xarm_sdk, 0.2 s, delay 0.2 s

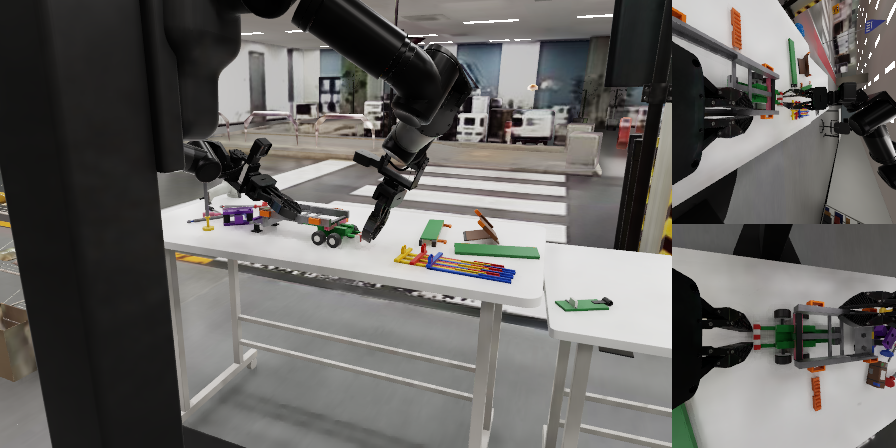R 445 -236 34, 6 41 -91, 99 -14 0, 20. L 420 -24 79, -11 -88 -47, -99 12 0, 12. Camera -728 -628 412, 89 37 -27, 39 -92 0
right.set_servo_cartesian([444.7, -235.8, 34.5, -179.9, -24.4, 82.1])
right.set_gripper_position(165)
left.set_servo_cartesian([419.6, -23.8, 79.5, 179.8, -62.0, -97.0])
left.set_gripper_position(103)

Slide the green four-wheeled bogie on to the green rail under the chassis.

right.set_servo_cartesian([445.4, -224.4, 34.1, -179.9, -24.3, 82.3])
left.set_servo_cartesian([419.6, -23.9, 79.5, 179.6, -62.0, -96.9])
left.set_gripper_position(0)
